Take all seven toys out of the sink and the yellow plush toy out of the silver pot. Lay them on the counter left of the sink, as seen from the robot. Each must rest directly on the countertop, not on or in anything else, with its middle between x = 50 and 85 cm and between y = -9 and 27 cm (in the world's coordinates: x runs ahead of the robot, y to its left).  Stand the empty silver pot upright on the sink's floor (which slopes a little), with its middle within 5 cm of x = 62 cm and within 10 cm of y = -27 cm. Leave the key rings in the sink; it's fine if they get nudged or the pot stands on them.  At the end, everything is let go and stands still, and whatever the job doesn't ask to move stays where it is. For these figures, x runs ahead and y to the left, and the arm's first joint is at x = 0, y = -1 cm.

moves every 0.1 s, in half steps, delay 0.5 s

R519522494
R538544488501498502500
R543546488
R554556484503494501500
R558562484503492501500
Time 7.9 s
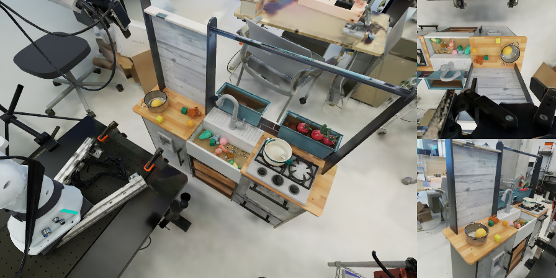C558 R432591405514598512416505554088e370514290

R564568481503490501500
R550554485503492501500
R551554487503492503489
R554556488505490502489
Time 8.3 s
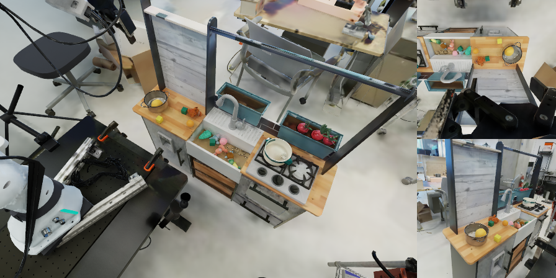C558 R436596404513598513416504554088e371514290

R559564486506490504493
R547554489504492505500
R549556488504492505490
R550558490506490504490
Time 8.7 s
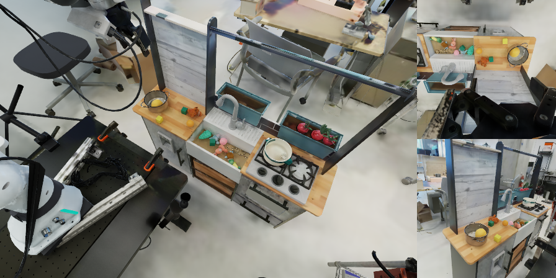C558 R444606401512598514414504551087e374513293

R558566488506490504493
R548554490506492504500
R550556490506492504500
R553558491506490504500
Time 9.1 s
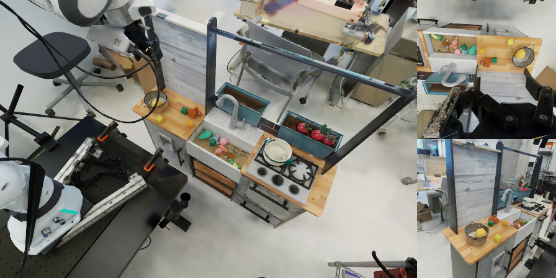C558 R453615398511598515412503548075e379513297

R560566487508488503500
R550554490505490502500
R554556490505492502500
R557558491505492502500
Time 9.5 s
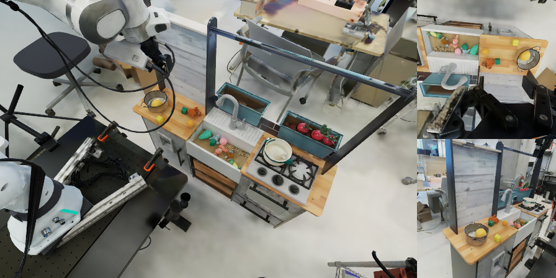C558 R459623396509598517410501545068e383514301

R566564491507490501500
R559550495505492502500
R563554495504492500500
R566556498504492500500
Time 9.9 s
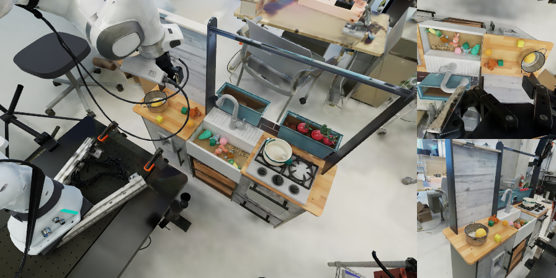C558 R466632393507598520409499540068e388515306

R572564495505492502500
R562552497504494500500
R566556496504494500500
R568560497504494500500
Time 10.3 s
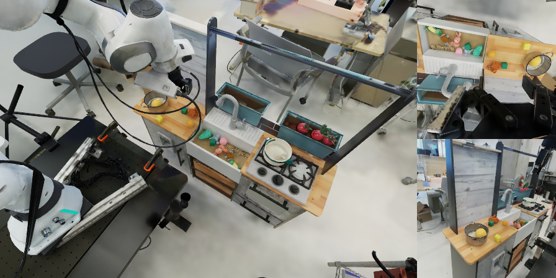C558 R473641390505598522407497537068e394517311

R574566495506492499500
R565554499504494500500
R565558500
R566560502
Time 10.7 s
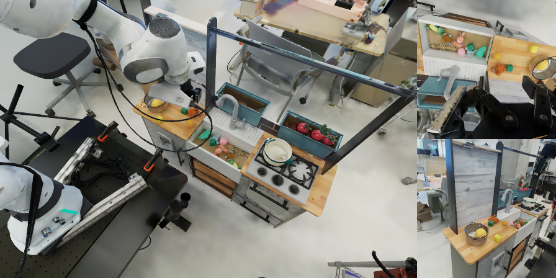C558 R480649388504597523406496534068e400520317

R572568502
R561556505
R564560503
R564564503
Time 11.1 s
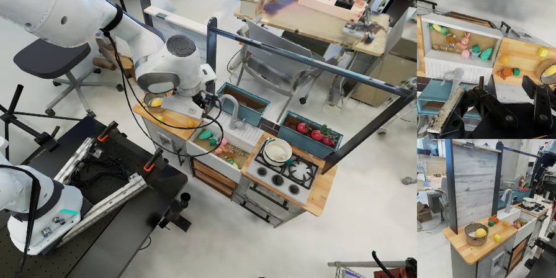C558 R488658385503597524405495532068e407524322

R570570501506498498500
R560558503
R562564502
R564568503
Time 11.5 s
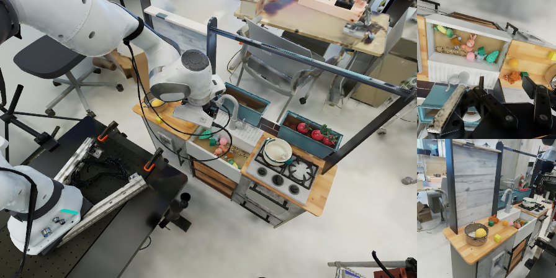C558 R495667383502597523405495531068e415530327

R569574503
R559562505
R561566505
R562570504506500498500
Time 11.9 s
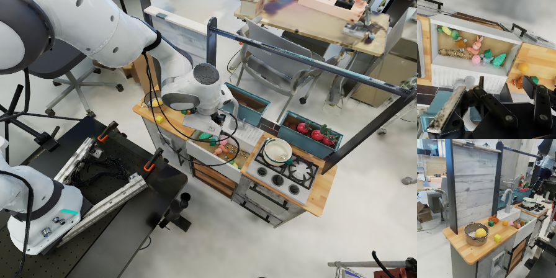C558 R503677380502597523405495531068e423537330

R566578502506500498500
R558564504506500498500
R558570504506500498500
R559574505506500498500
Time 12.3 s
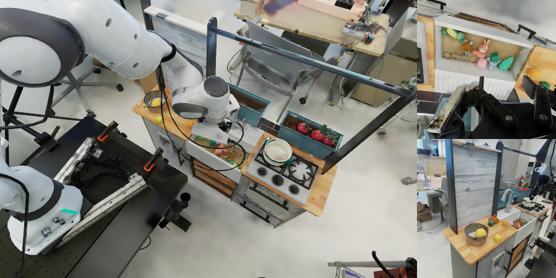C558 R509686379502597523405495530068e429544331

R563580506507500497500
R555566507507500497500
R557572506507500497500
R557576506506500498500
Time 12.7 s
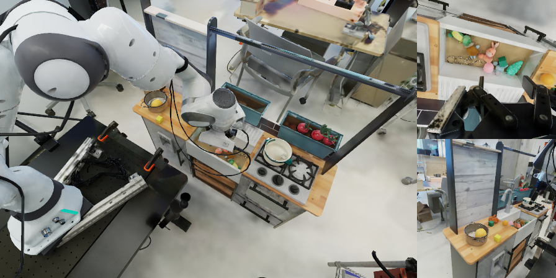C558 R515696377502597523405494530068e436553332

R558576508506500498500
R553570508506500498500
R546564511506500498500
R540554511506500498500
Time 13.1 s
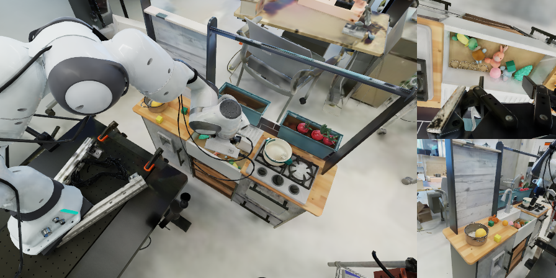C558 R520706375501597523405494530068e441562333

R534544514506498498500
R531536513506498499500
R529530512
R526526511
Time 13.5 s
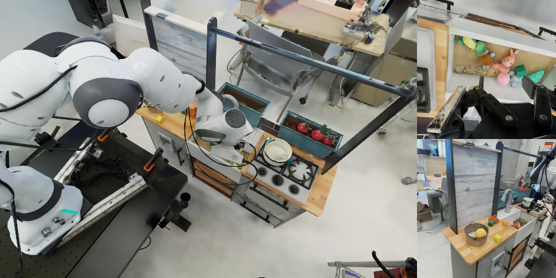C558 R525716374502597523405495531068e445572333

R522524510
R519522509
R519522509
R517516508
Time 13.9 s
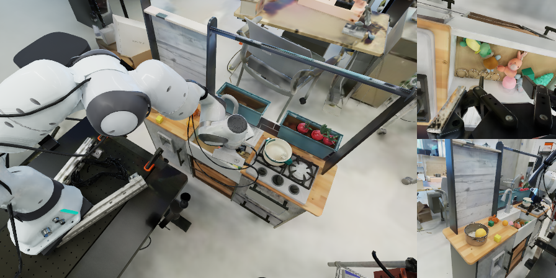C558 R528723375503597524405495532068e447579333

R514512507
R514506507
R511502506
R511502506
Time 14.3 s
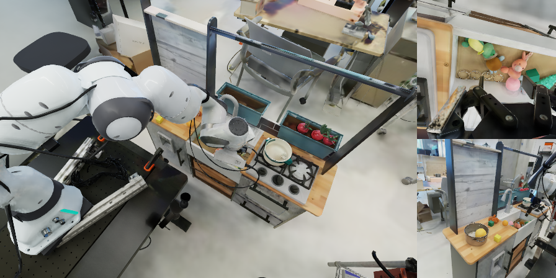C558 R530726375503597524405495532068e448583333

R509502505
R508502503
R505502502
R503502501
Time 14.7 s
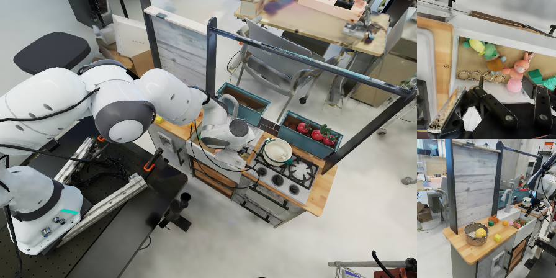C558 R531727375503597524405495532068e449585333

hold
hold
hold
hold
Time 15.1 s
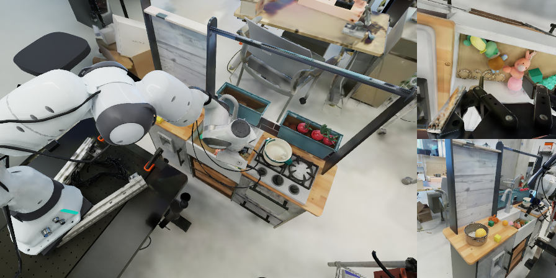C558 R532727375502597526405494531068e449586332

hold
hold
R501524506496502500491
R499552513494506501491
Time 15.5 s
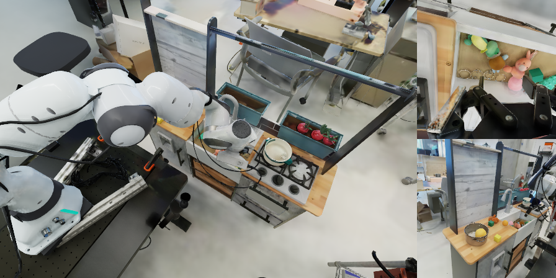C558 R532728376502596526405494530068e449588332

R502578521491508499494
R503598523489512500500
R510580518488510498500
R513572514492508497500
R517560514495506498500
R518550512497506497500
R519546509497506499500
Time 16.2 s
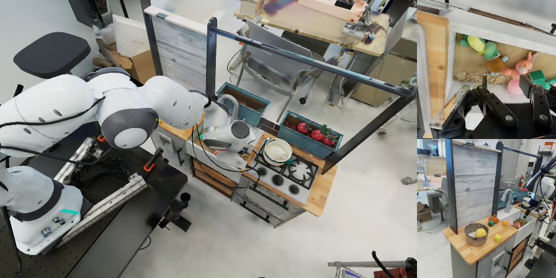C558 R531733378502597525405493531059e449592333

R517538508497506499500
R514532507496506500500
R513522505495506498500
R512512503497506497500
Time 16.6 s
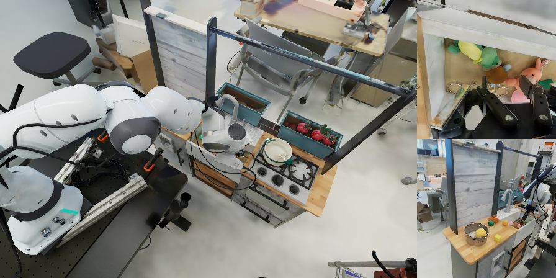C558 R530745380502597523406494533059e447605335

R510506502497504497460
R508502503497504499460
R507502501496504500460
R506502499496504500460
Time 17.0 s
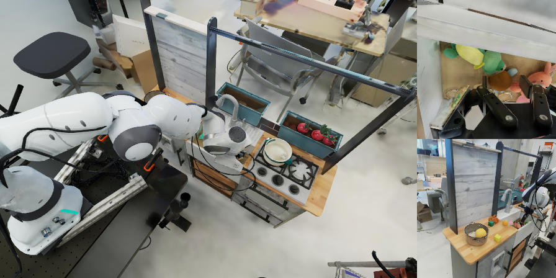C558 R531750381502597522406494533059e447612334

R504502500496504500464
R502502499497504499471
R500502500497502499471
R499502498500500500471
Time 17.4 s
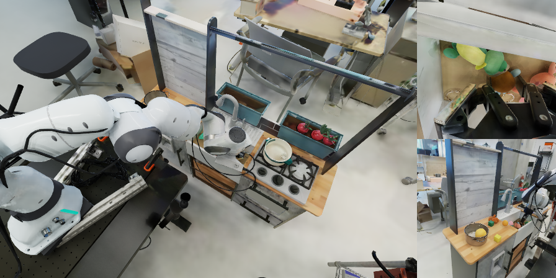C558 R532751381502597523406494533040e446614334

hold
hold
hold
hold
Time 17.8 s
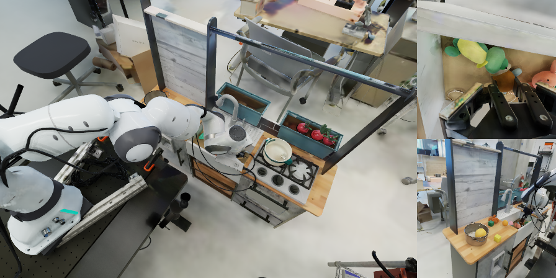C558 R532751381503598521406495535029e446614334

R496474500
R493448503
R487400505
R480358509
R469334513
R455328513
R450372506
R449418498
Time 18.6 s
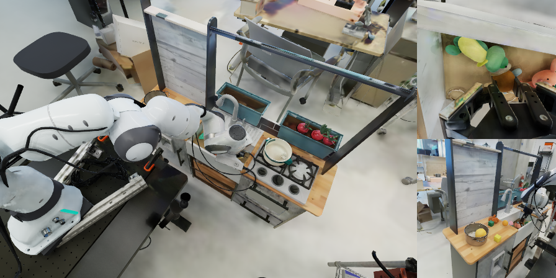C558 R533749381503598521406496535029e446612335

R450458491
R459480489
R467486494
R472488497
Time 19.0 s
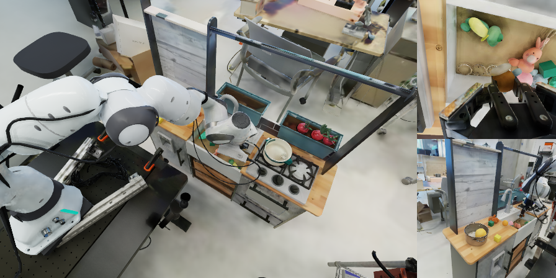C558 R535730384505598521407497535029e447596337

R473494494
R476502491
R483508490
R491510493
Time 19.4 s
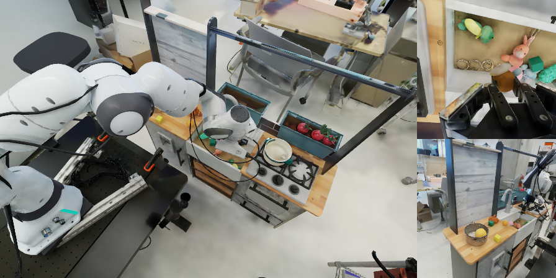C558 R532723384504598521407496536029e446586337

R499508498
R503504503
R506502504
R506502504
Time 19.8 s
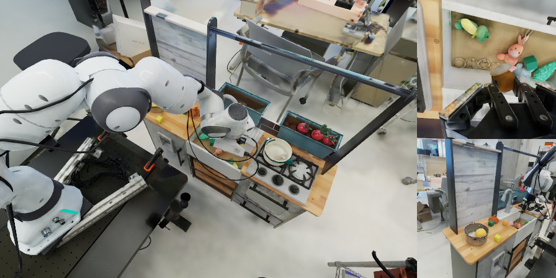C558 R529721384503598521406496535029e446583337

R506502504
R506502504
R506502504
R506502504
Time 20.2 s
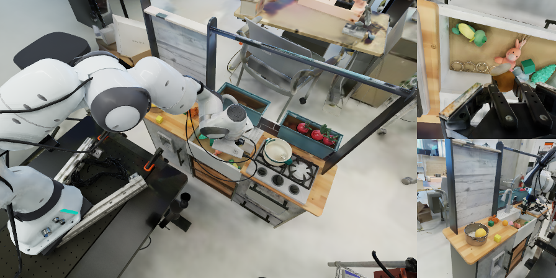C558 R528722383503598521406495534029e445582337

R505502502
R503504503
R503504501
R502506499
R502506499
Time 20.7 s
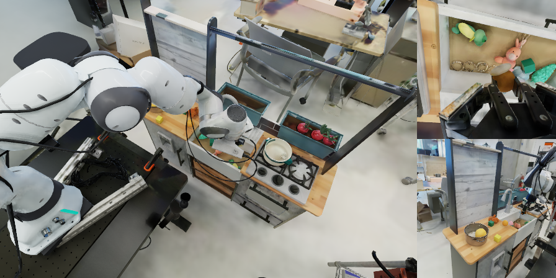C558 R528722383503598521406495535029e445582337

R492472497
R485438496
R472392490501498497490
R454354483
R433330474501494497490
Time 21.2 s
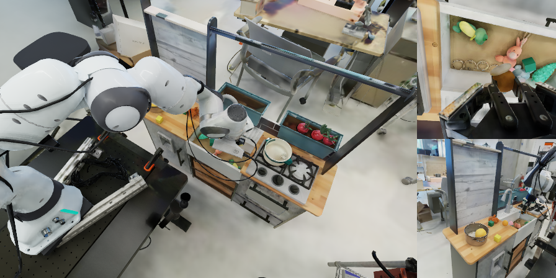C558 R529722384503598521406495535029e445582337

R433366474
R421366468498494501490
R404372474498494501490
R389364480497492499490
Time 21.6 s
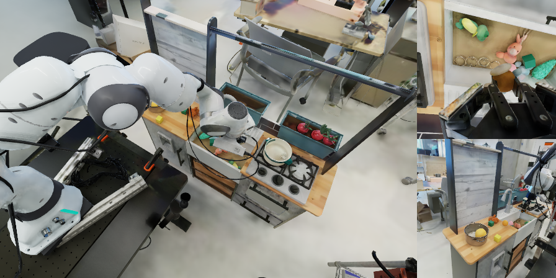C558 R530714384505597522406497534029e444575336

R404394484497494499490
R400416495497494497490
R397438503497494497490
R392452511498494496490
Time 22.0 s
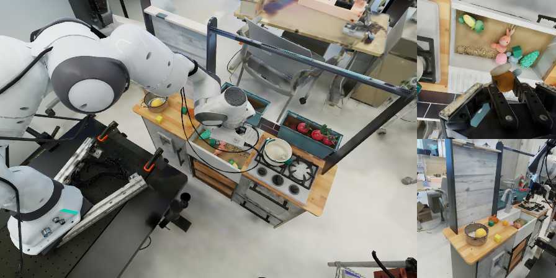C558 R526697384506597524405497532029e439560334

R409462506
R410470514
R412476522498498496490
R406482536
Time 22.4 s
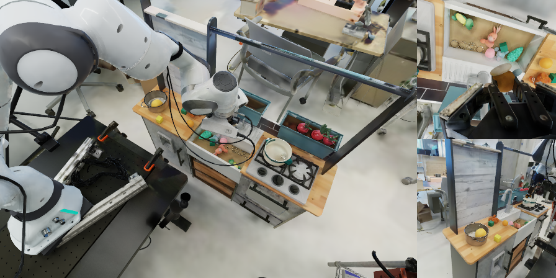C558 R516682385506597525404498529029e431546332

R419484528
R422484536499502498490
R426484540501502497490
R425484547500500496490
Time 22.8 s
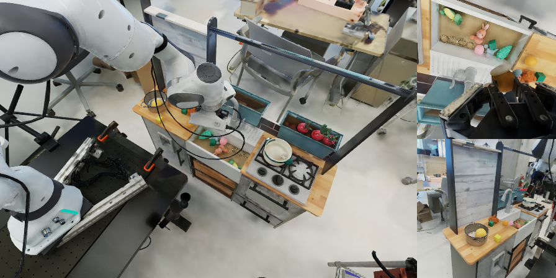C558 R506679390506596526403499525029e426541332

R435484536
R437486542499502498490
R441486549499502498490
R442486557500500496490
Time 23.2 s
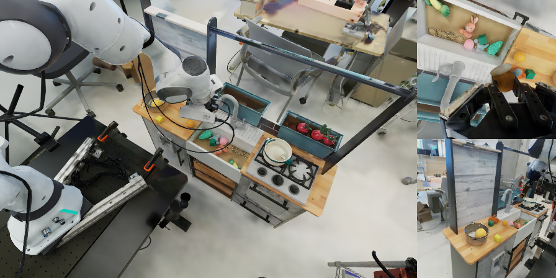C558 R496679398507596527402501522029e422539334

R452488546
R457496553498500496490
R464504559498500496490
R467510571498498494490
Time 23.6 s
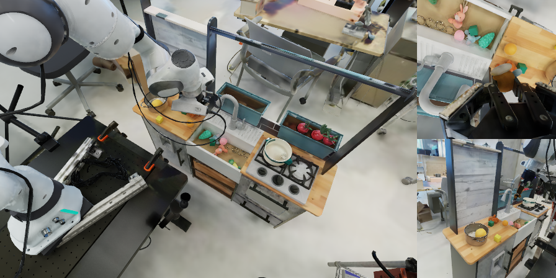C558 R487678409507596528402502520029e418539338

R477514558498500494490
R483530557498500494490
R490544559497500493490
R493556564497500493490
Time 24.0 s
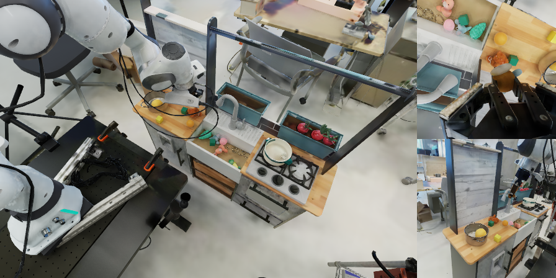C558 R481677417508595529402502518029e416539341

R496550552497500493490
R502560549497500493490
R507568547499500492490
R510576550499498492490
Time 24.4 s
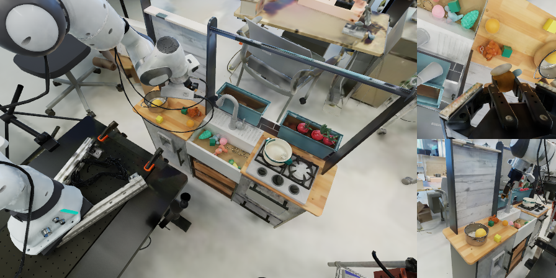C558 R476679428508595531401503516029e414542345

R510564539499500494490
R510570539499500494490
R509574542
R509582546499498494490
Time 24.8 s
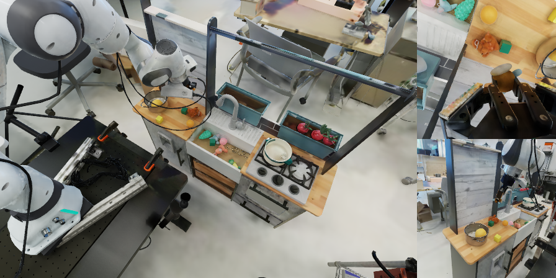C558 R474687436509595531401505514028e415550352

R508568540
R508574540
R508576540
R508576540502500495490
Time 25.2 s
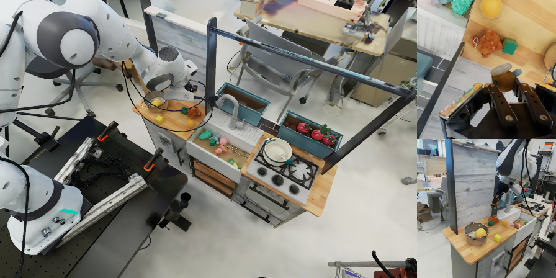C558 R475697441510594531401507513028e417559357

R508556534
R506550530
R507542525
R506538524
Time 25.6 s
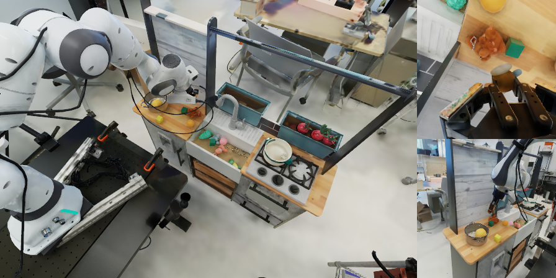C558 R475708446511594531401508511028e419570361

R502530521
R501528517
R500524515
R499520513
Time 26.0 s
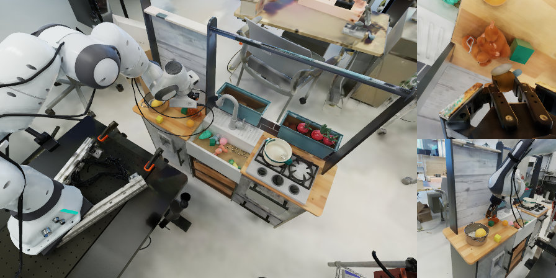C558 R476717449511594532401508510028e420580363

R499518513
R498518512
R498518510
R496516510
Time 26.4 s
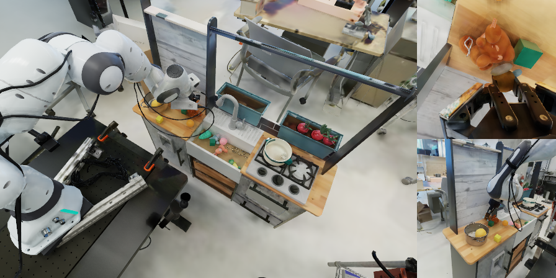C558 R477722450511594532401508510028e420585364

R496510510
R498504510
R497500508498500496530
R497498508498500496530
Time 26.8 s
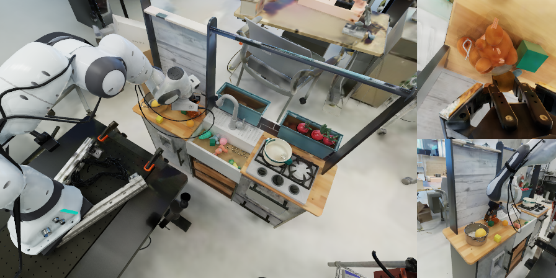C558 R477725451512594532401509511028e421588364

R496500506499502498530
R499500503499502498521
R502502499499502498512
R503502497
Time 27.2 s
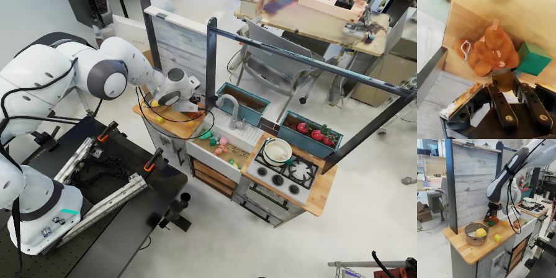C558 R477727451512594532401509510028e421590364

R505500496
R503500497
hold
hold
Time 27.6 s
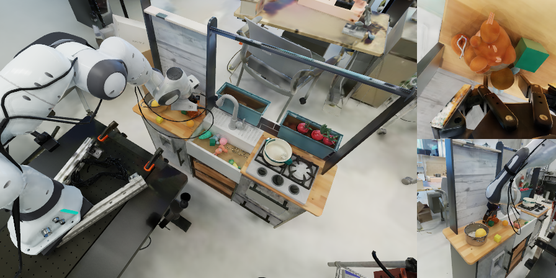C558 R476727453512594532401509511057e420590365

hold
hold
hold
hold
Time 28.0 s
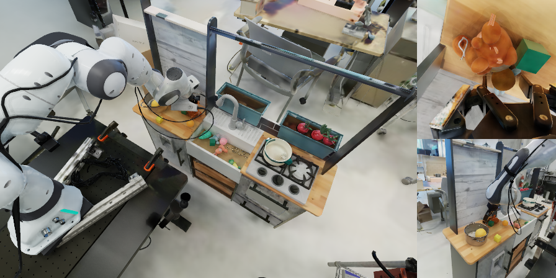C558 R477727452513594532401510511058e420590365

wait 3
R497468488
R492436477
R482398449497504503500
R473368422493508509500
R466356390490516513500
R467388401490514513500
R459396383487518516500
R461422378488518518500
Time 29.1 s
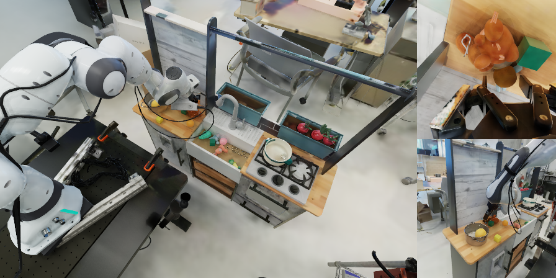C558 R477724452515593533401511512058e420587364

R469436372486520519500
R476444373488522518500
R477456399490516517500
R483464403492518517500
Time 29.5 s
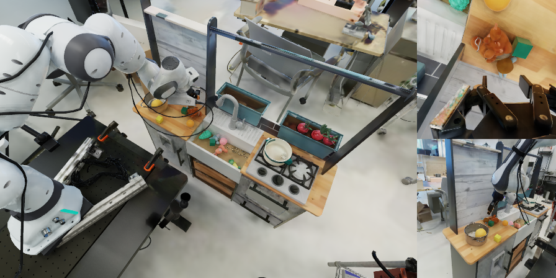C558 R478708444515594530402510518058e419570361

R489472403492520517500
R496478393490522517500
R493480412492518517500
R500482413492518517500
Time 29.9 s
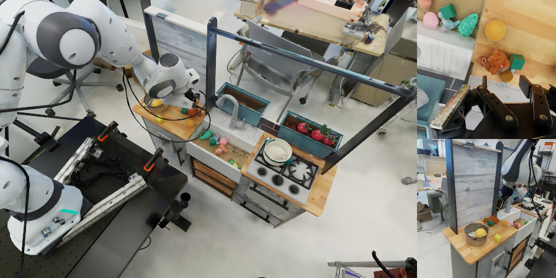C558 R478700430513596524404507527058e418558356

R505482415492520517500
R514484409492524517500
R505484426493518514500
R513484429493520514500
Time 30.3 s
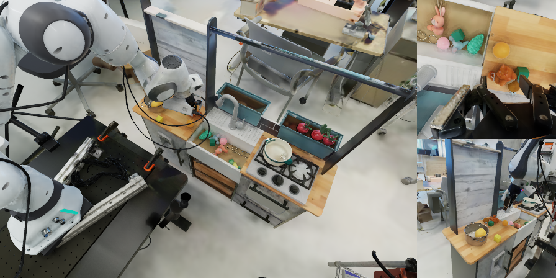C558 R481698415511598517407504537058e418552352

R518486431493520514500
R530486428493524514500
R524486444495518513500
R534494453495518513500
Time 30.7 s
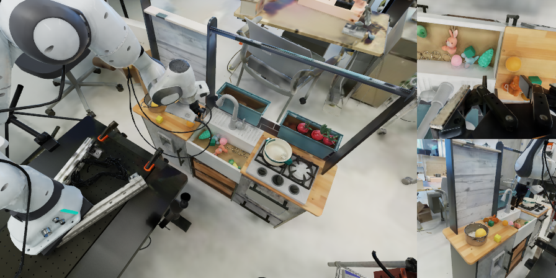C558 R487698404509599512411503546058e419550349

R545502459493518514500
R559510460492522512500
R550514470493516509500
R549540481491516510500
